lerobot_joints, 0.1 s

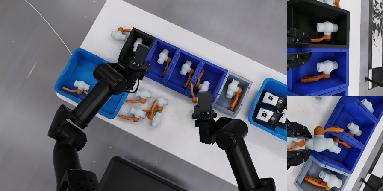R joints -46 -18 51 -90 -87 69 -60, 505 -20 112, 48 9 -87, 46 -87 16, 29. L joints -32 35 -24 -82 65 57 29, 587 308 67, 57 1 -82, 2 -100 0, 23. Camera 210 125 1410, 17 8 -98, 45 -89 0
{"right_j1.pos": -46.1, "right_j2.pos": -18.4, "right_j3.pos": 50.6, "right_j4.pos": -90.1, "right_j5.pos": -86.6, "right_j6.pos": 69.3, "right_j7.pos": -60.2, "right_grip.pos": 27, "left_j1.pos": -31.6, "left_j2.pos": 35.3, "left_j3.pos": -24.2, "left_j4.pos": -81.6, "left_j5.pos": 64.8, "left_j6.pos": 57.2, "left_j7.pos": 29.1, "left_grip.pos": 21}

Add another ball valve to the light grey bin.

{"right_j1.pos": -41.1, "right_j2.pos": -18.4, "right_j3.pos": 46.8, "right_j4.pos": -93.4, "right_j5.pos": -88.4, "right_j6.pos": 63.4, "right_j7.pos": -68.0, "right_grip.pos": 0, "left_j1.pos": -31.6, "left_j2.pos": 35.3, "left_j3.pos": -24.2, "left_j4.pos": -81.6, "left_j5.pos": 64.8, "left_j6.pos": 57.2, "left_j7.pos": 29.1, "left_grip.pos": 0}
